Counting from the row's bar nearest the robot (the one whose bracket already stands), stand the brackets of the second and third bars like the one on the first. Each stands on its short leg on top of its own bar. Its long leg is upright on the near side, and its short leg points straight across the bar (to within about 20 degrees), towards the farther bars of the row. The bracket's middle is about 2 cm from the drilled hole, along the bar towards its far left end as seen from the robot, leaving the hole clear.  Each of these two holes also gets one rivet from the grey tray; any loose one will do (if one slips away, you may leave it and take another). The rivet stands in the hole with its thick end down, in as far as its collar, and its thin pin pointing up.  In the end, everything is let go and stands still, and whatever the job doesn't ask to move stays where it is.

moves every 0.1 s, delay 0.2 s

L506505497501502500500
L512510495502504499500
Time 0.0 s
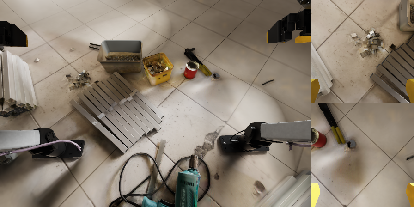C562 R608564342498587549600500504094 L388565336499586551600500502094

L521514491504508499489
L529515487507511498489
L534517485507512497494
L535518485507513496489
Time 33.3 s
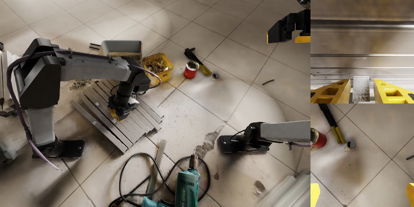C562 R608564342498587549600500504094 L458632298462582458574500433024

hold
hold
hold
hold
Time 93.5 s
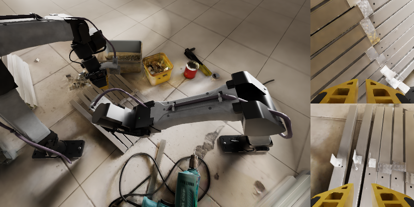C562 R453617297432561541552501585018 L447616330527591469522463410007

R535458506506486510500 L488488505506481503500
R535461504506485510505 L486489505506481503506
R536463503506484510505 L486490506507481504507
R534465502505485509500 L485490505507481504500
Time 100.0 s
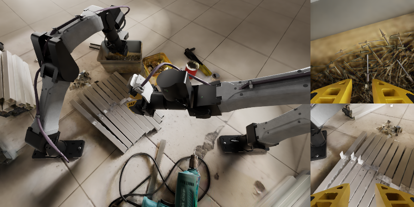C562 R479595301411540522524500597026 L455626395507596527597500476021

L506508502
L506508502
L506505502
L506501502
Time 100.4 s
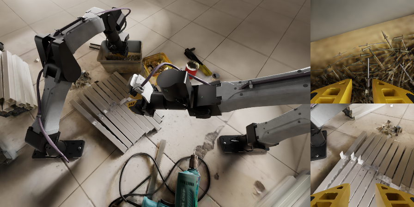C562 R479595301411540522524500597026 L455628395506596526597500476021

L506500502
L506500501
L506500501
L504500501
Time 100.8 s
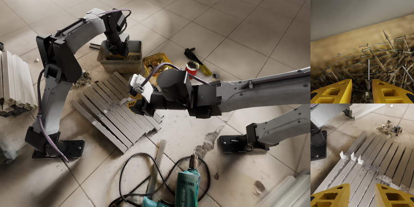C562 R479595301411540522524500597026 L455629395506596526597501477021

L503500499
L503500499
L503501499
L502501499
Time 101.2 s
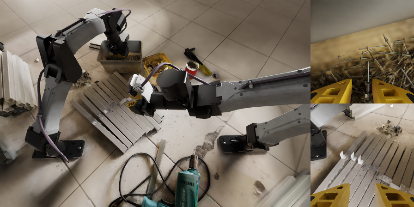C562 R479595301411540522524500597026 L455629396506596527597500478021

hold
hold
hold
L500502496498500500500
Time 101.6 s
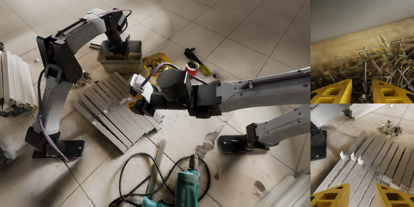C562 R479595301411540522524500597026 L456629396507596528597500477021

L501503494496501499500
L501504492496501499500
L502504494496501499500
L502504495497501499500
L502505496497501499500
L502505496497501499500
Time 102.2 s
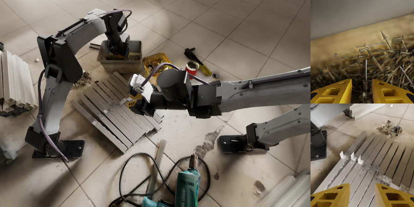C562 R479595301411540522524500597026 L456630395506596526597500477021

L502506496497501499500
L502506497497501499500
L502505497
L503505497
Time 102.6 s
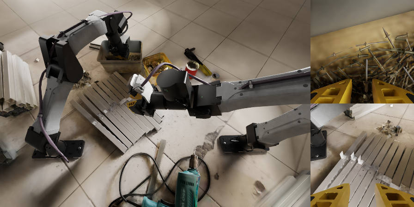C562 R479595301411540522524500597026 L455632395505597524597501477021

L503504497
L500500500500500500500
L500500500
hold
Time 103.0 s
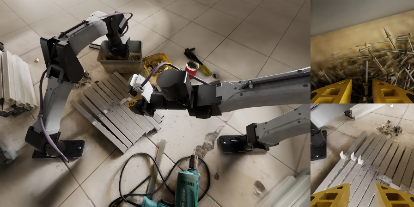C562 R479595301411540522524500597026 L456632395505597524597501477021

hold
L501500499500500500479
L501500499500500500479
L500500499500500500495
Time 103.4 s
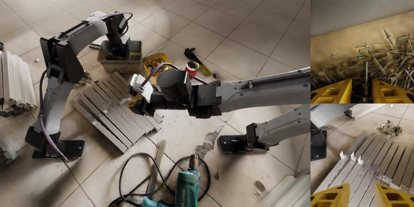C562 R479595301411540522524500597026 L456632395505597524597501477014

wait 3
L501493500501500499497
L501485501502500498497
L501470502505500497497
L502455503508500496497
L502451503509500495497
L499441498510500495497
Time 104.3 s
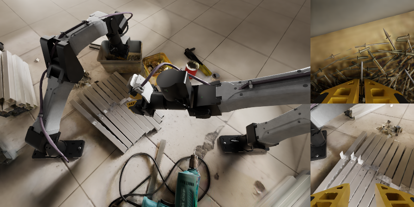C562 R479595301411540522524500597026 L456632395505597524597501477004

L496438491510500496497
L496448490508500497497
L495450485509502497497
L494452481509504496497
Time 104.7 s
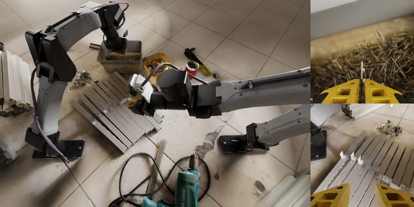C562 R479595301411540522524500597026 L455622394508595530597499477004

L493457480508504497497
L497463476509510494497
L500473470509515491497
L502483459507520490497
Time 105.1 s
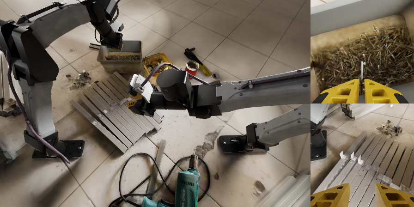C562 R479595301411540522524500597026 L454611389510593536597498476004

L504485457507523488497
L505486456508525487497
L506487456508526487497
L505488456507527487497
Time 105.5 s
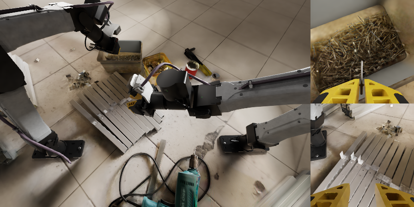C562 R479595301411540522524500597026 L454607377526587542591492460004

L504488457508526486497
L503488458508526486497
L504488457509526486497
L505487457509527485497
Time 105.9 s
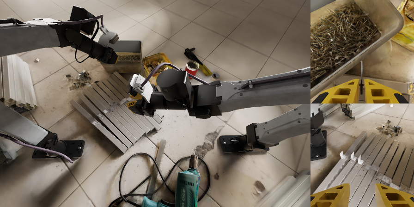C562 R479595301411540522524500597026 L456607363546580539578485439004

L505488456509527485497
L505488456510527484497
L505487456510527484497
L505487455510527484497
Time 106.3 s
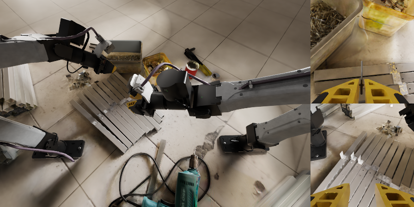C562 R479595301411540522524500597026 L456608350564570531560481422004

L505486455511527484497
L505487455511526483497
L505486455511526483497
L504487455511526483497
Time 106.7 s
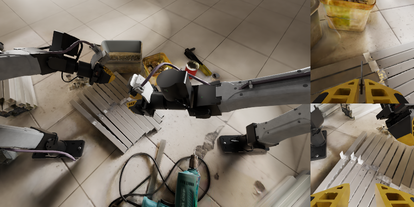C562 R479595301411540522524500597026 L457608337578560519537480409004

L504486455512526482497
L503487455512526482497
L502487454511526482497
R489503502502500508500 L501487455511525482497
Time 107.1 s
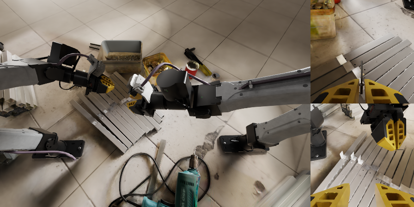C562 R479595301411540522524500597026 L459607323588548503512484402004

R477506504504500516500 L502487457512524481497
R476520504504500515500 L502486467512520483497
R482535501502500508500 L501486477510515485497
R487534500501499505500 L502487483508511488497
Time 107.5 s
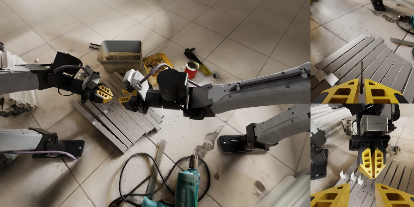C562 R473589303406524523524500597026 L459608312591539487491487401004

R494524498 L502489488506507490497
R495519497501499502500 L502491492503505492497
R494513497501500504500 L501492493501503494497
R493515498501500503500 L501491494501503494497
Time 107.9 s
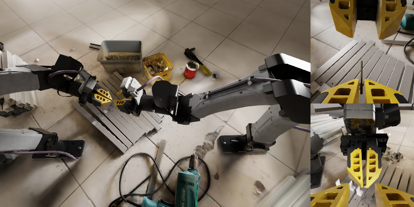C562 R466596304403510524524500597026 L459606307592533480480496402004

R493515498501499502500 L501492495501503494497
R493508499501499503500 L501492495501503494497
R491504498501499504500 L501493495500502495497
R491503497501499505500 L500495497500501497497
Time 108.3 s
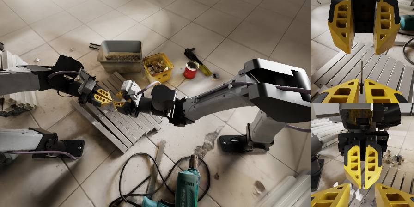C562 R464599305403505524524500597026 L459606307592532479478498402004

R493504497501500503500 L500497498
R496505497 L500498499
R498502497
R499499497
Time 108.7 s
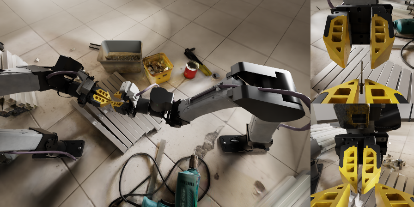C562 R462600306403500524524500597026 L459604305593528477477498403004

R499500497
R499500497
R499501497
R499501497
R499501498
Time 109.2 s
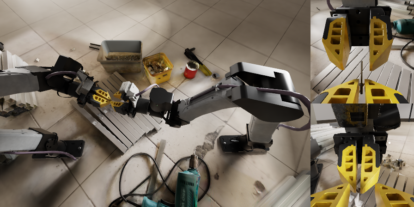C562 R462600306403499524524500597026 L459604305593528477477499403004

hold
hold
hold
R500500500500500500474
R500500500500500500474
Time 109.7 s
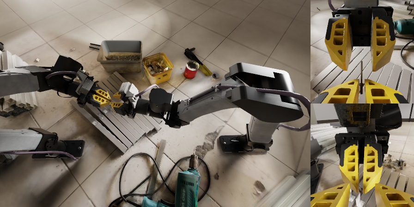C562 R462600305403499524524500597026 L459604305593528477477499403004

R500500500500500500492
hold
hold
hold
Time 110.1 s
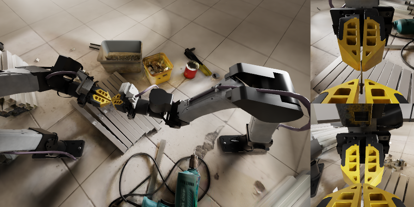C562 R461600305403499524524500597000 L459604305593528477477499403004

hold
hold
L500500501500500501516
L500500501500500501516
L500500501500500500512
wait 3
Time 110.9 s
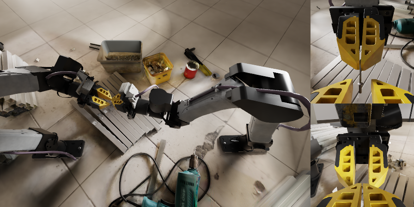C562 R461600305403499524524500597000 L459604305593529477477498403018

L495500502499501503500
L489501503498502507500
L487501510502504509500
L486503516507504510500
R498505501497503494500 L489504523508506512500
R495509499494506488500 L491505527505506514500
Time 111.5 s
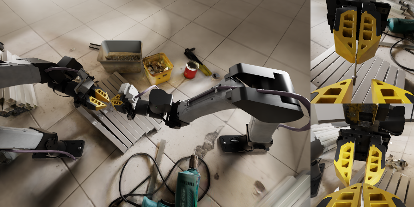C562 R461600304403499523523500597000 L456605304589534471475484404019

R494508498492509485500 L494507532502506517496
R494495495492511488500 L496508533500506519500
R493485494493511491500 L497510532498507522495
R493479496493512492500 L497513528497507523500
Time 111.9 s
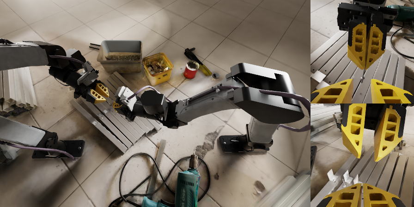C562 R460611305407521529530500596000 L455605311581547465471479407017

R493481497492512491500 L498517523496507524500
R493483497492513491500 L497519520495507525500
R492483496492513492500 L497521518496506525495
R492489496492513491500 L497523516496506526495
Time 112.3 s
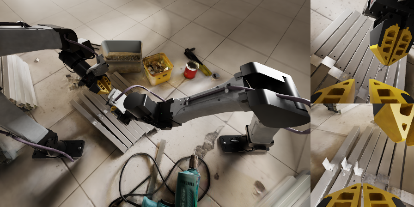C562 R458614304417543536540500592000 L455608319566561456470467410014

R492498496491513489500 L497525512497506526500
R492509495491512487500 L496527510497506526500
R492513495491511488500 L495529507498506527500
R491512495492510490500 L495530505498506527500
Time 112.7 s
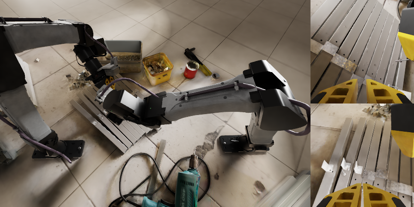C562 R456612303430558542551499586000 L456614323545572447471456415008

R493506496495508495500 L495522504499504520500
R494505496497506499500 L495520503500503518493
R496507496498504499500 L495517503501503516493
R498510496498502498500 L497518502500503515500
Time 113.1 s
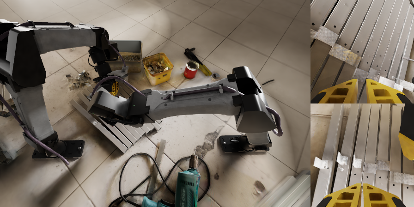C562 R453616303442569543559499581000 L456622323524578442475448418004

R498511496499502497500 L497517502500503514500
R500508496 L496512503500501510500
R499507497 L497507503500500507500
R499507497 L497503503500499504500
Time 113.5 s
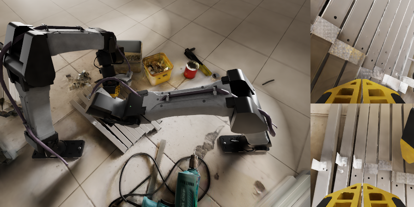C562 R452618303444571544561499579000 L456626323512580442479445420000

R498509498 L498503503500500503500
R497511498 L499503503
R497509498 L499503503
R498505498 L499503502
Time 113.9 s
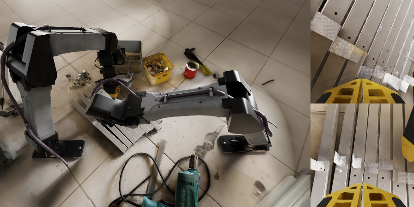C562 R452620303445571544561498579000 L455627323510581442480444419000

R499501498 L499502501
R499500498
R499501498
R499501498
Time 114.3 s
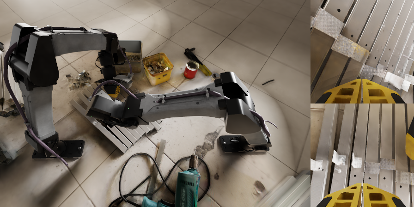C562 R452622303446571544561498579000 L455628324508581442481444420000

R499501498
R499501498
R499501498
R499500498
hold
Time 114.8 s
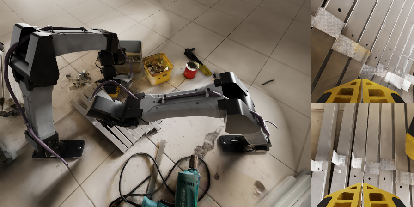C562 R452622303446571544562498579000 L455628324508581442481444420000

hold
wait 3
R498501500500500501500
R496503501501500502500
R494504501502500502500
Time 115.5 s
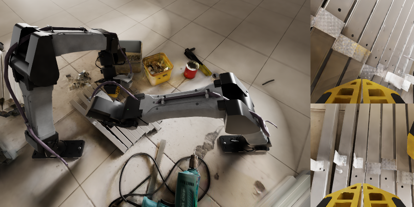C562 R451622303445571544562498579000 L455628324508581442481444420000

R495506501502499502500
R495508501
R495508501502499501500
R496509502503499500500
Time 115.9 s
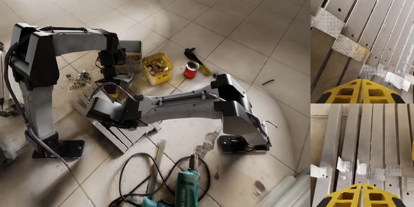C562 R449622303443568545562500579000 L455628324508581442481444420000

R495508502503499500500
R498506501503499499500
R499503500
hold
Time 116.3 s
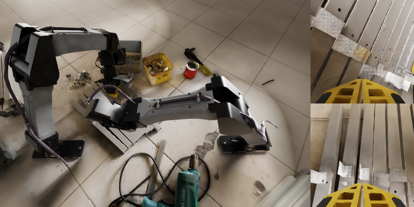C562 R447624304441566546562501578000 L455628324508581442481444420000

hold
hold
hold
R500502501502498499500
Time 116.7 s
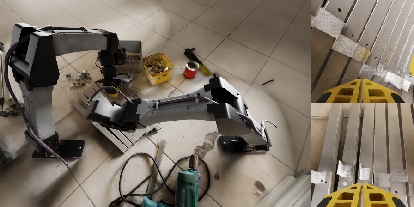C562 R447624304441566547562500578000 L455628324508581442481444420000

R500504501502498498500
R502507500502497496500
R503510500502497496500
R503510500501498496500
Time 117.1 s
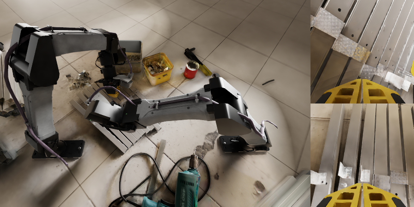C562 R446624304440565547561498580000 L455628324508581442481444420000

R503510500501499497500
R503511500500499497500
R503510500
R502509500
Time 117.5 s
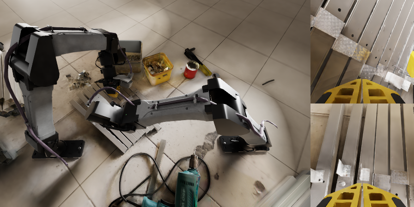C562 R446626304441566547559495581000 L455628324508581442481444420000

R502509500
R501510500
R501510500
R501511500
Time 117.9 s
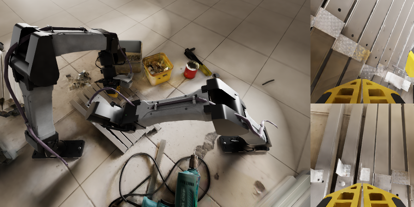C562 R446626304441566547559495581000 L455628324508581442481444420000

R501511500
R501508500
R501508500
R501510500
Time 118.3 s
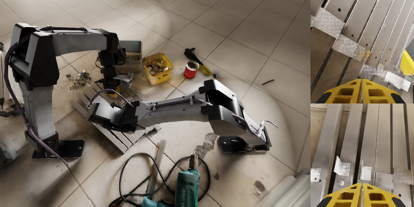C562 R446628304442566547559494581000 L455628324508581442481444420000

R503511500
R504513500499500497500
R505515500499500496500
R505515500499500496500
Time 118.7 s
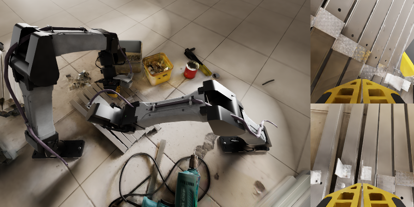C562 R445628304441565547559495581000 L455628324508581442481444420000

R505514500499500496500
R505514500499500496500
R505513500499500497500
R505513500499500497500
R505513500499500496500
R505513500499500496500
R505513500499500497500
R505512500499500497500
R505512500499500497500
R505512500499500497500
R505512500499500497500
R505512500499500497500
R503508500500499498500
R502505500
R501502500501499499500
R500498500
R500499501501499500514
R500498501501499500511
R500498501501499500507
R497486501
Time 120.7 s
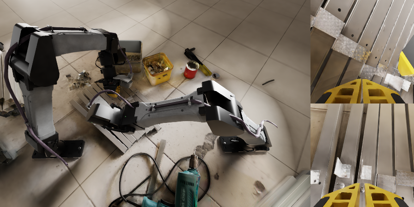C562 R445629304441566547559495581004 L455628324508581442481444420000

R497484501501500503500
R497484501501500503500
R496480501501500504500 L496490504505493499514
R496475501501500505500 L491480509510487498509
R495466501501500507500 L488471512515482497510
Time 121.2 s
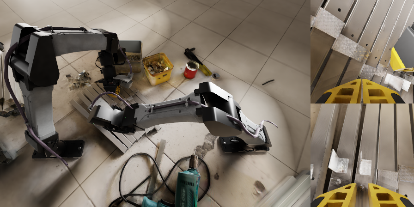C562 R446633304443567547558493581012 L455628324508581442481444419002

R495457501501500508500 L484462514517478496500
R499451497501500508500 L483462514516477496510
R504443494501500508500 L483466512514477497508
R515435491501500509500 L483469511513477497512
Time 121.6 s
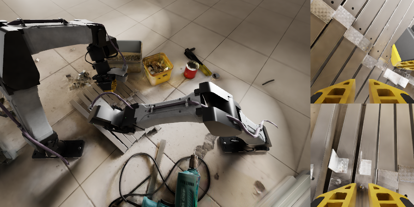C562 R446633304443568547558493581012 L452620328519588457491458410015

R522427488501500511500 L482469511514476497508
R514431490502500512509 L486478507509482498500
R515432492502501513509 L490488502504488500500
R522439494501501511505 L494498499500493501500
